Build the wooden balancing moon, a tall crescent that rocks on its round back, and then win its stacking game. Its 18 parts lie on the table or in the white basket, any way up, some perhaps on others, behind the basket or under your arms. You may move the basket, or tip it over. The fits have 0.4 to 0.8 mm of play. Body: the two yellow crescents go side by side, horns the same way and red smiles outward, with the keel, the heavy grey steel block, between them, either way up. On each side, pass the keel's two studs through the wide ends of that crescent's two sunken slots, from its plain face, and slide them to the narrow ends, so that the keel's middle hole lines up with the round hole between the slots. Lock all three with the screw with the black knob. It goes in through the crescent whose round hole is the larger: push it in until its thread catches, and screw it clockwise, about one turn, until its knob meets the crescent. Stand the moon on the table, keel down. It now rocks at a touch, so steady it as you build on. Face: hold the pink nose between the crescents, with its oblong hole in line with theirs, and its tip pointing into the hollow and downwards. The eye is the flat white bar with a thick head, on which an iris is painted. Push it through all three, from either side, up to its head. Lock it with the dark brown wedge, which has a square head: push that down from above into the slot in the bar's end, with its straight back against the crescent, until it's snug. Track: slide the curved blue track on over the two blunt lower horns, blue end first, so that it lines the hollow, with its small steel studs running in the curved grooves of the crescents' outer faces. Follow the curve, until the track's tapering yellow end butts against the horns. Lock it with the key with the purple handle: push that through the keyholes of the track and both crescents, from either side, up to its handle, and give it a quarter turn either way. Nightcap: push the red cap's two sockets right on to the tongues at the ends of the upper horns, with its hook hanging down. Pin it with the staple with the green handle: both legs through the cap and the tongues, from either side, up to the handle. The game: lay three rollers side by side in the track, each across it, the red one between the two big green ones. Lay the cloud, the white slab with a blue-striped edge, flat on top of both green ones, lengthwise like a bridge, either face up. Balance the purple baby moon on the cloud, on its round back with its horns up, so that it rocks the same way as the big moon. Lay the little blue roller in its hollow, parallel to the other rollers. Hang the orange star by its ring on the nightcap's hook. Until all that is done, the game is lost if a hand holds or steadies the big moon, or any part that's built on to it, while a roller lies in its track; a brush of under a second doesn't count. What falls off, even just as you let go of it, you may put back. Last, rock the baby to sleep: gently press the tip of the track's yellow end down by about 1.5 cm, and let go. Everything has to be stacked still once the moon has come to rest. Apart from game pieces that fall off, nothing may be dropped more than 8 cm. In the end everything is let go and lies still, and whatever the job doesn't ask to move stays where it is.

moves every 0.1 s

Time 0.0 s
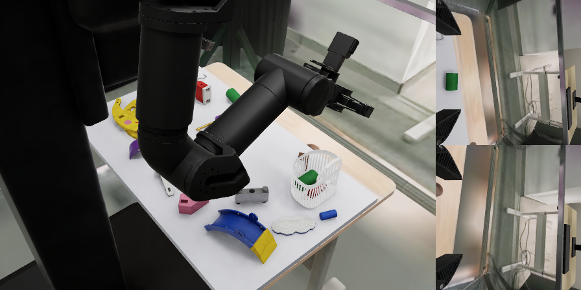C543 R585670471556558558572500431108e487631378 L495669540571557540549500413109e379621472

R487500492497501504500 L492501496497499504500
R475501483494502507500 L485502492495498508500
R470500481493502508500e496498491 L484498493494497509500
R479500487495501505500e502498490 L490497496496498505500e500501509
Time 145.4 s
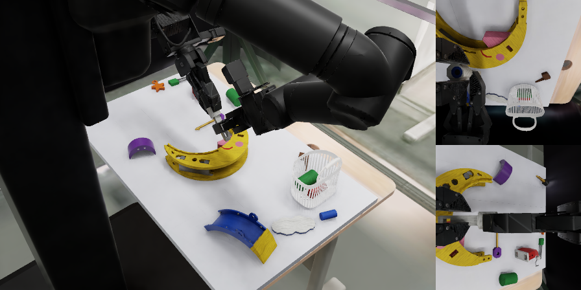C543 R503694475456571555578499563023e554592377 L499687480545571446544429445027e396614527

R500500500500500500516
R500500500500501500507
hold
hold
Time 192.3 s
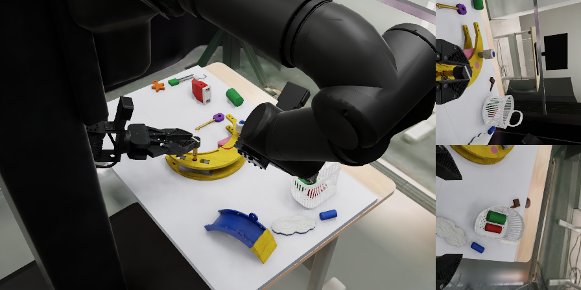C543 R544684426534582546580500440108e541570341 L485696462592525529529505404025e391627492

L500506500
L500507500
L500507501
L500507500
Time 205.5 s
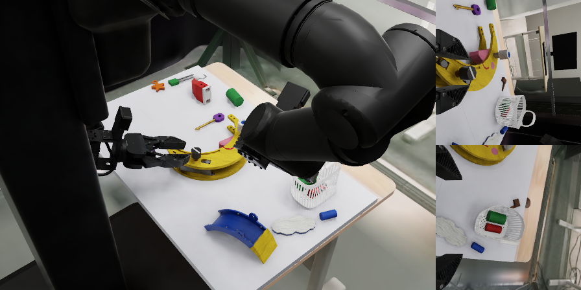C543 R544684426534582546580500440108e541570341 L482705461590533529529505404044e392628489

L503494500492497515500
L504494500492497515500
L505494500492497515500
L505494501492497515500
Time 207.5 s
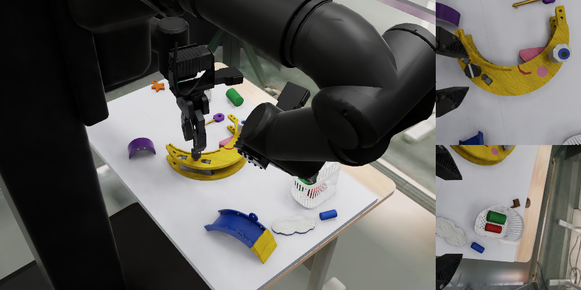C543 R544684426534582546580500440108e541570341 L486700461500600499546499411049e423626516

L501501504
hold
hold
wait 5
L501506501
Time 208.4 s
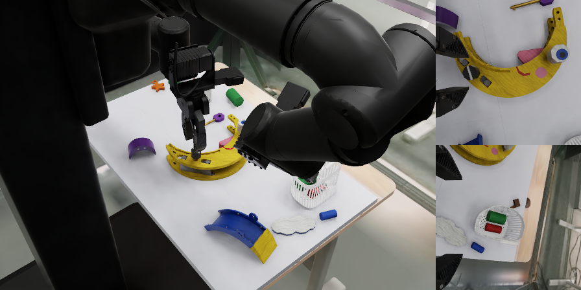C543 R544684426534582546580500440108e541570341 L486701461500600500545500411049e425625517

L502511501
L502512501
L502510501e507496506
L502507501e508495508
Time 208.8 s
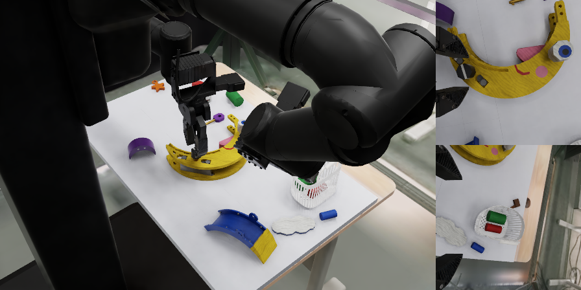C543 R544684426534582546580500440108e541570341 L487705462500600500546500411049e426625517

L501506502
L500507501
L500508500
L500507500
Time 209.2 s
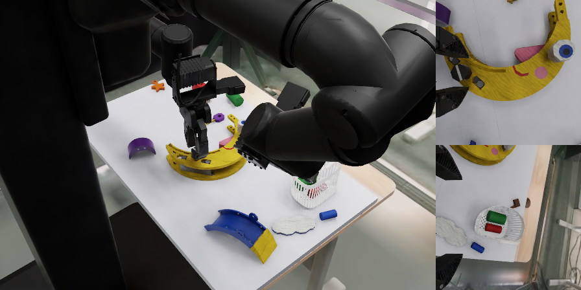C543 R544684426534582546580500440108e541570341 L487708462500600500546501411049e428624518

L500503500e505496505
Le504496506
hold
hold
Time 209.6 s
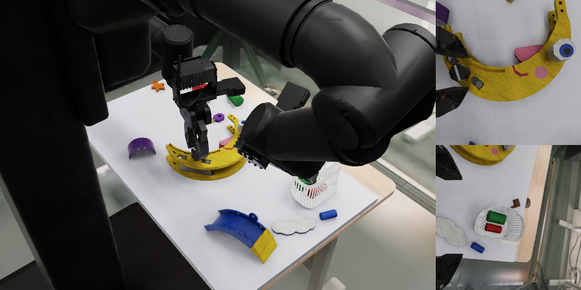C543 R544684426534582546580500440108e541570341 L487708462500600501545501411049e429623519

L499500499499500500460
L499500500499500500460
L499500501500500500460
L500500500500500500473
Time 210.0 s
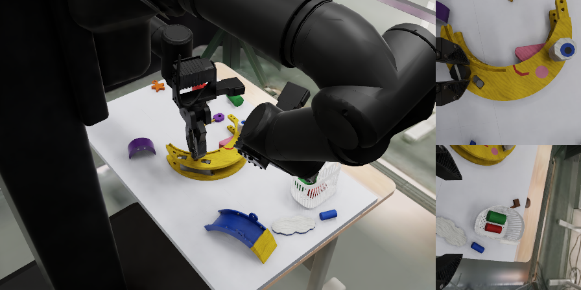C543 R544684426534582546580500440108e541570341 L487708462500600500545500411028e430623520

L500500500500500500473
L500500500500500500473
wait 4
L500500500500517500490
L500501500500535500490
L501501502501541500490
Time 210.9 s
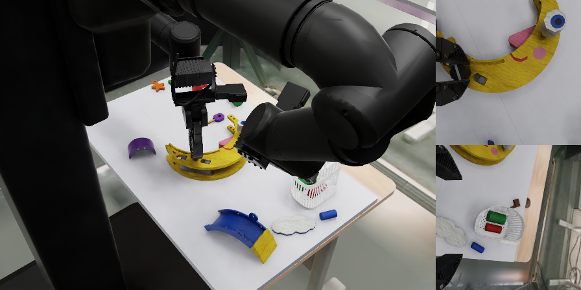C543 R544684426534582546580500440108e541570341 L487708462500600499522499402028e434621522

L501501502501542500490
L501501502501542500490
L502501502501541500490
L502501502500541500490
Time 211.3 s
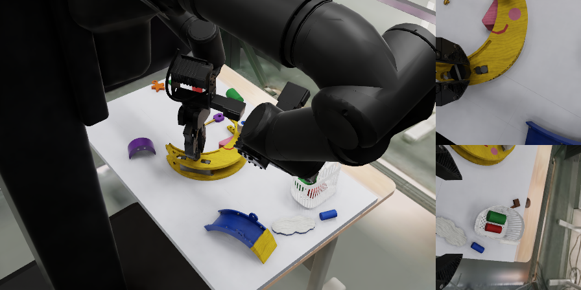C543 R544684426534582546580500440108e541570341 L487709461500600499462499408028e451614522

L502501502500542499490
L502501503501541499490e532481494
L502501502502541499490
L502501502501542499490
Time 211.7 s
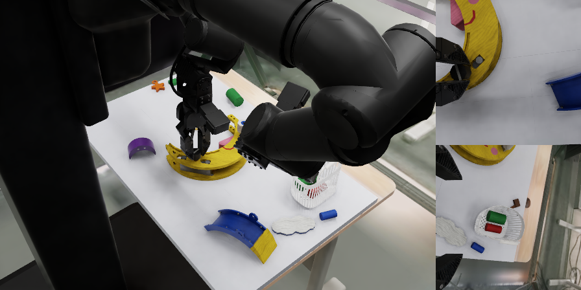C543 R544684426534582546580500440108e541570341 L487709462498600499412498453028e466604520

L502501502501543498490
L502501503501542498490
L502501503501543498490e508486502
L502501502500542498490
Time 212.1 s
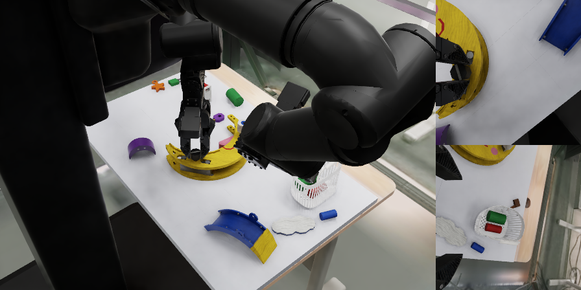C543 R544684426534582546580500440108e541570341 L487709461498600500401499511028e475594519

L502502502500544499490
L501502503500544499490
L500502504500543499490
L501501504501524499490
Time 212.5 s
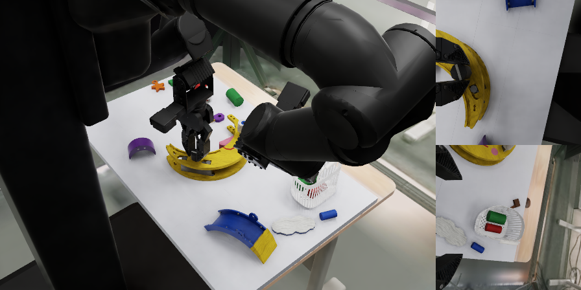C543 R544684426534582546580500440108e541570341 L487710461499600499423500564028e476589522

L501501504501506499490
L501501503
L501501503
L502501503
L502501503
L501501503
L501501503
L502501503
L502501503
L501501503
L501501503
L502501503
L502501503501517500490
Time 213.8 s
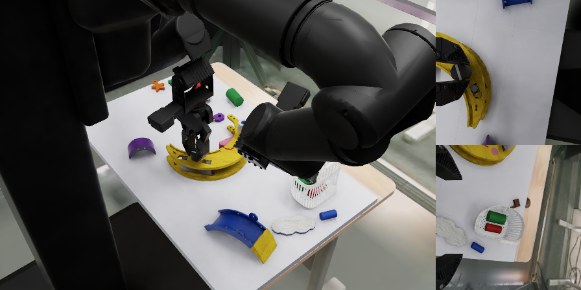C543 R544684426534582546580500440108e541570341 L487710461499600500429500570028e476588522

L501501503501535500490
L502502503500541500490
L502502503500541500490e498498504
L502502503500540499490e497502502
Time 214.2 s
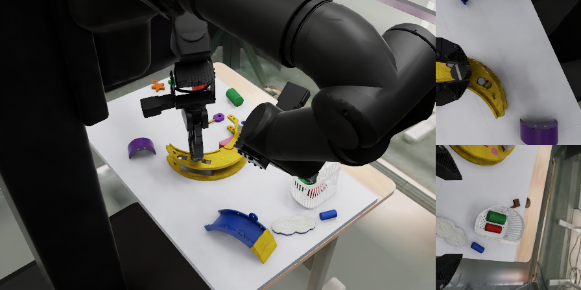C543 R544684426534582546580500440108e541570341 L487710462499600500481500598028e477587523

L502502502500539499490
L503502502500539500490
L503502502501540500490e497513495
L503502501501540500490e494518495
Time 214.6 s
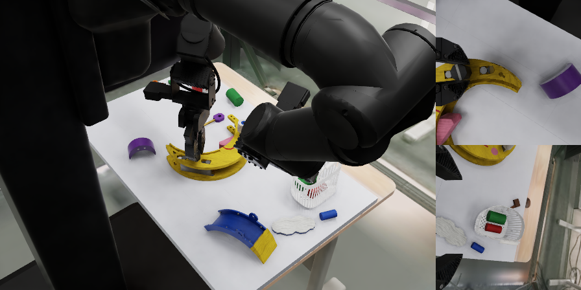C543 R544684426534582546580500440108e541570341 L487710462499600500542500591028e476589521

L502502500500539500490
L502502500500539500490
L502502500500540499490
L502502500500540499490
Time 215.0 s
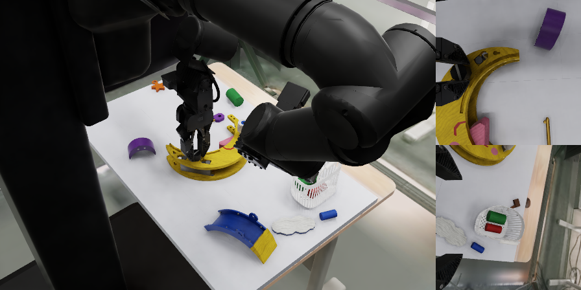C543 R544684426534582546580500440108e541570341 L487710462499600500582501557028e475595518

L502502500500540499490
L502502500500540499490e495508499
L501502500500541498490
L501502500500526498490
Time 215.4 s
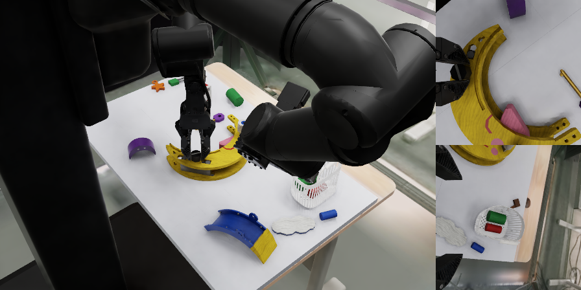C543 R544684426534582546580500440108e541570341 L487711462499600500600501500028e474597517

L501501502501509499490
L501501502
L501501501
L502501501
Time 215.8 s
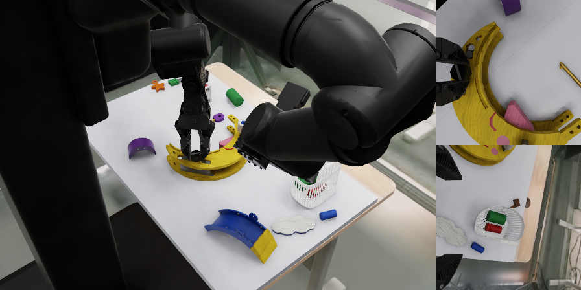C543 R544684426534582546580500440108e541570341 L487711462499600500600501495028e474597518

L502501502
L501501502
L501501501
L502501501
L502501502
L501501502
L501501502
L502501501
L502501501500500499515
L501501502500500499515
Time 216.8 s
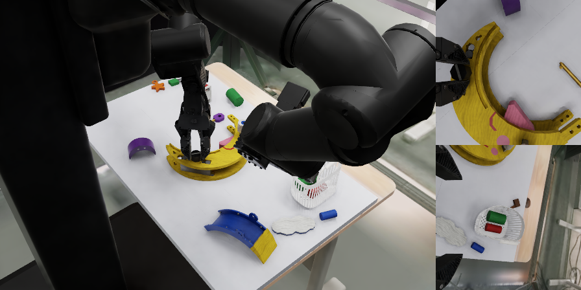C543 R544684426534582546580500440108e541570341 L487711462500600500600500495032e474597518

L501501502500500499513
L499501501500500500505
hold
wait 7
L500500500500483500500
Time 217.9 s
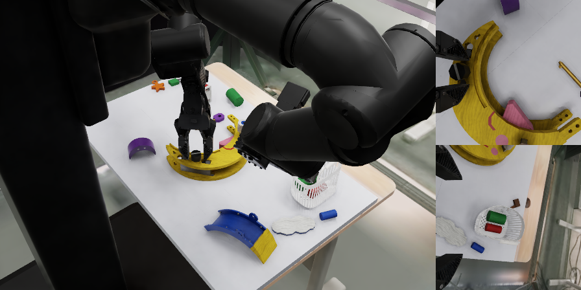C543 R544684426534582546580500440108e541570341 L488711462501600501600499500041e471599518

L500500500500465500500
L498500496499458501500
L497500493498458501500
L496501493498457501500
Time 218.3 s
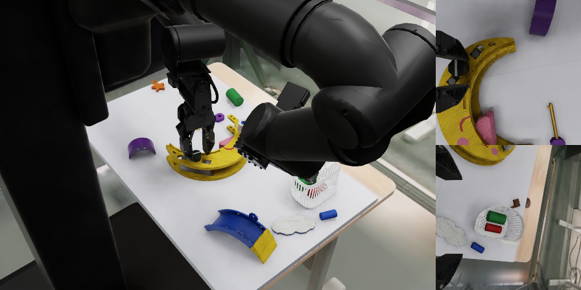C543 R544684426534582546580500440108e541570341 L488711463501600502585498552041e454617514

L497501494497457501500
L500500499499454501500
L497502500499451502500
L494503499498451502500e457520482
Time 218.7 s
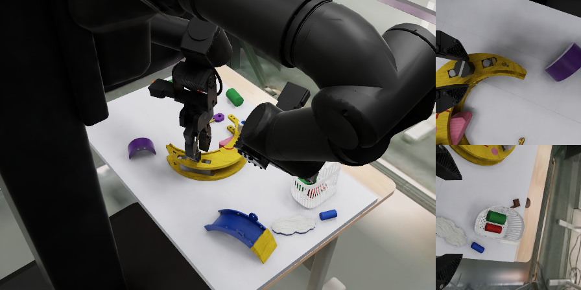C543 R544684426534582546580500440108e541570341 L489710463502600502549497587041e441627506

L493503498497452502500e463510496
L495502502499457502500
L497500498499459501500
L497500496499459500500
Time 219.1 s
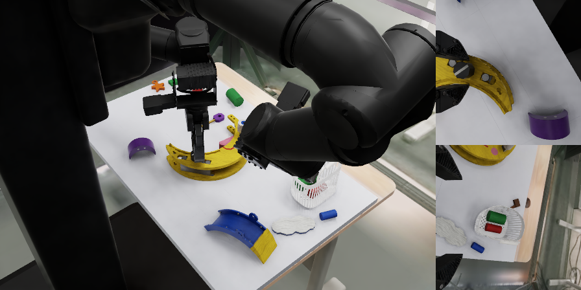C543 R544684426534582546580500440108e541570341 L488711463500600502477499597041e424631501

L497500497499459500500
L497500497498459500500e468503481
L497500497498459500500e471501480
L497500498500459500500
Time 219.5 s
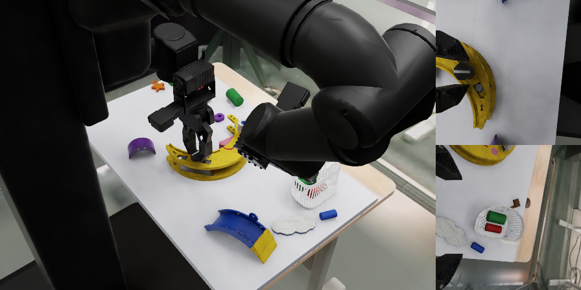C543 R544684426534582546580500440108e541570341 L488711463500600501430499572041e412632494

L498499496499459500500
L499498493498477500500
L498499496499494501500e498500498
Le502500506
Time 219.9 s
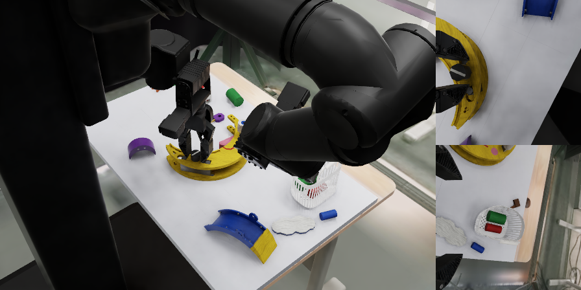C543 R544684426534582546580500440108e541570341 L487711462499600500410499543041e406632484

L502500501
hold
L501500500499482499500
L501499500500465499500
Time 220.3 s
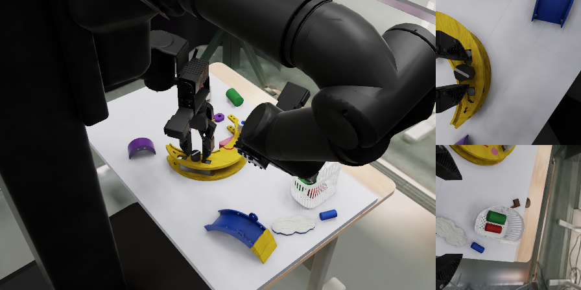C543 R544684426534582546580500440108e541570341 L488711464500600501406499533041e406632483

L499499495499459500500
L499499493498459500500e499497468
L498501495498459500500e504497474
L500501496499460500500
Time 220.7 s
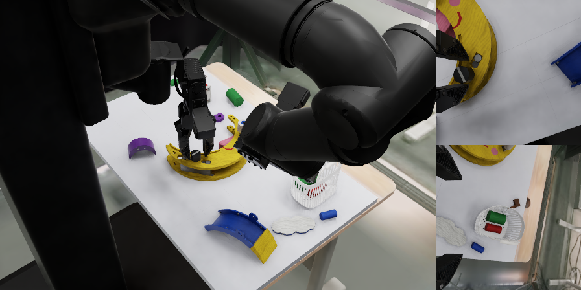C543 R544684426534582546580500440108e541570341 L487711463500600501406500466041e404631468

L500500495499477500500
L499500496499494501500e503499496
Le501501504
hold
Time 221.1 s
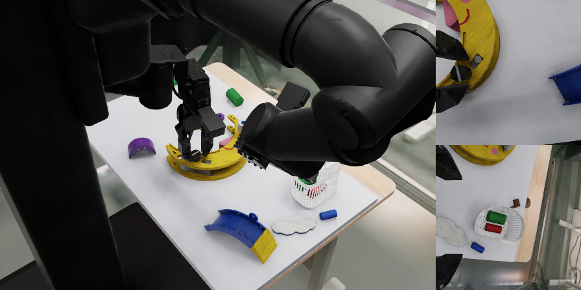C543 R544684426534582546580500440108e541570341 L487711462499600500411500454041e406630463

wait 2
L501500498
L500499497
L500499497e501502509
Le501502509
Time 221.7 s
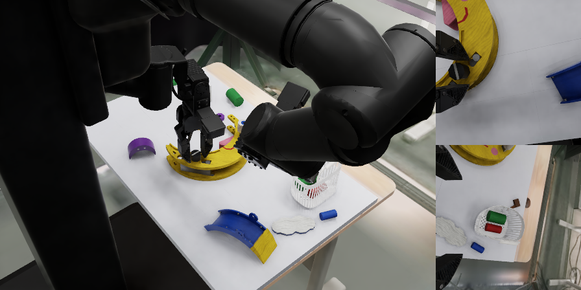C543 R544684426534582546580500440108e541570341 L487711461499600499411499454041e406630464

L502500502
hold
hold
hold
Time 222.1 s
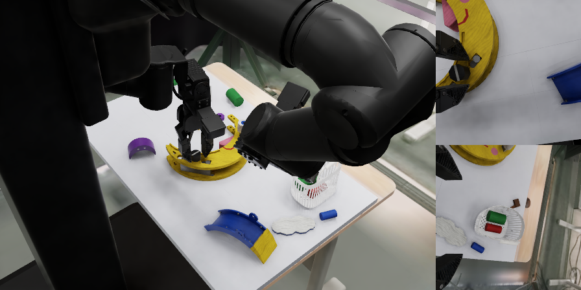C543 R544684426534582546580500440108e541570341 L487711461500600500411500454041e406630465

L500500500500500500460
L500500500500500500460
L500500500500500500469
L500500500500500500473
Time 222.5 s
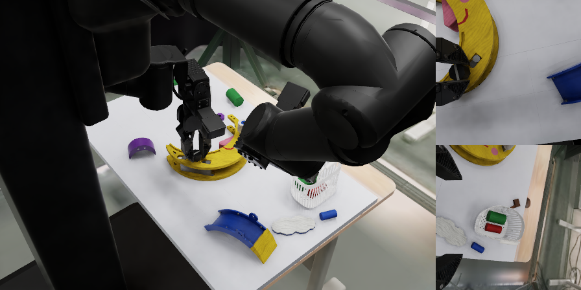C543 R544684426534582546580500440108e541570341 L487711461499600500411499454028e406630465

L500500500500500500473
L500500500500500500473
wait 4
L500500500500516500490
L500501500500531500490
L500501501500536499490
L500501501500537499490e505503554
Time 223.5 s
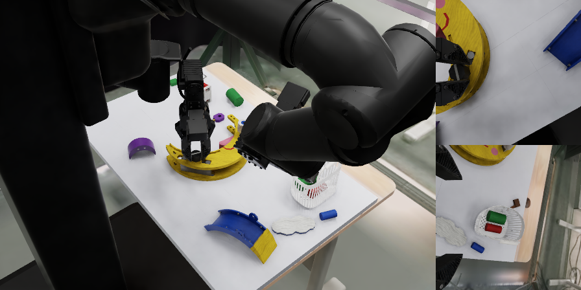C543 R544684426534582546580500440108e541570341 L487711461500600499400500494028e405632479

L501501501500537500490e511501554
L501501501501537500490
L501501501501537499490
L502501501500537499490
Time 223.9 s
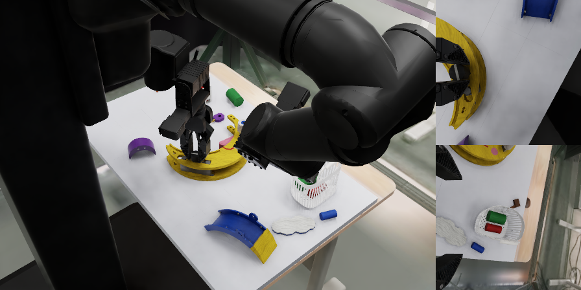C543 R544684426534582546580500440108e541570341 L487711461499600500412499547028e411631497

L502501502500536499490
L502501502500536499490
L503501501500537500490
L503501501500537500490
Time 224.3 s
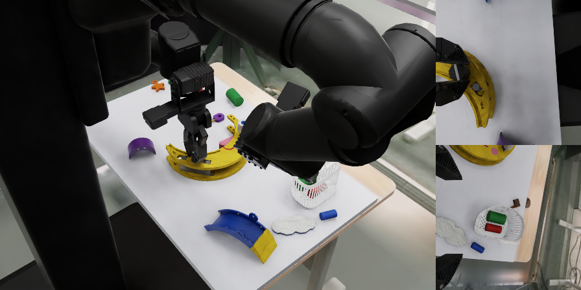C543 R544684426534582546580500440108e541570341 L487712461499600500449500586028e420629508

L503501501501521499490
L503501501501505499490
L502501500
L502501500
L502501500
L502501500
L502501500
L502501500
L502501500
L502501500
L502501500
L502501500
L502501500
L502501500500512499490
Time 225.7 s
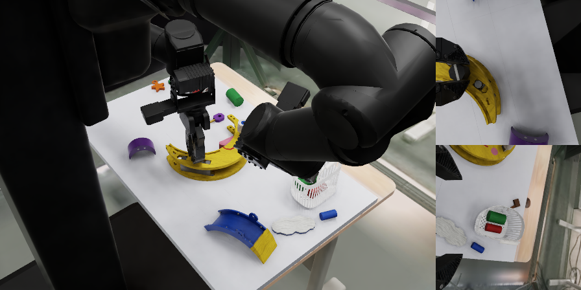C543 R544684426534582546580500440108e541570341 L487712461499600500462500593028e426627511

L502501500500525499490
L503501500500529500490
L503500500500529500490
L503500500500517500490
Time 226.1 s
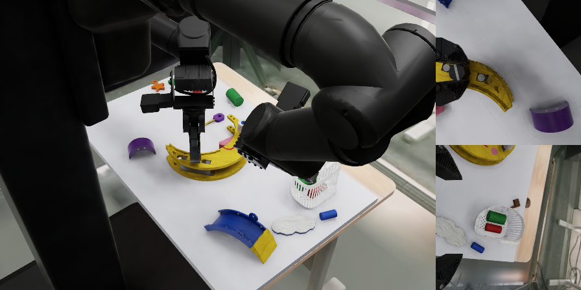C543 R544684426534582546580500440108e541570341 L487712461499600500499500600028e435625515

L503500500500505499490
L502500499
L502500499
L502500500
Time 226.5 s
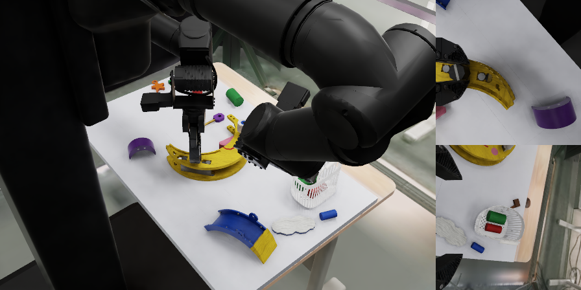C543 R544684426534582546580500440108e541570341 L487712461499600500502500600028e436624515

L502500500
L502500500
L502500500
L502500500
L502500499
L502500500
hold
L502500500
L502500500500512500490
L502500500500524500490
L502500500501529499490
L502500499501530499490
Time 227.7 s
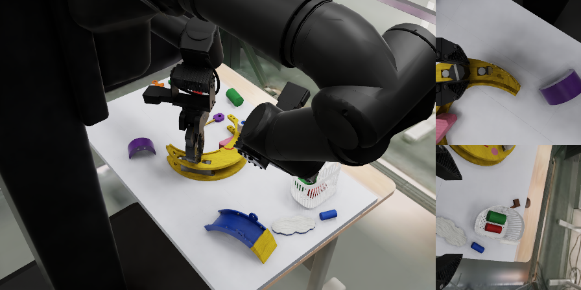C543 R544684426534582546580500440108e541570341 L487712462499600500534500594028e444621516

L502500499501517500490
L502500499500504500490
L502500499
hold
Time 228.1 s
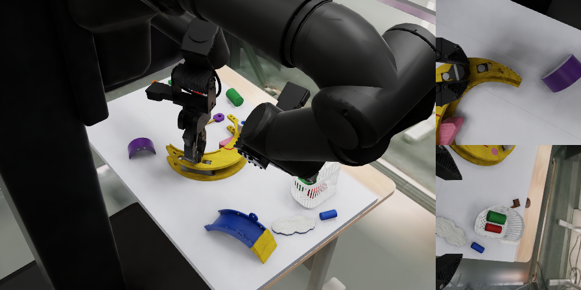C543 R544684426534582546580500440108e541570341 L487712461499600500543500590028e448619516

hold
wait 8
L502500499500513499490
L502500499500525499490
L502500499501530499490
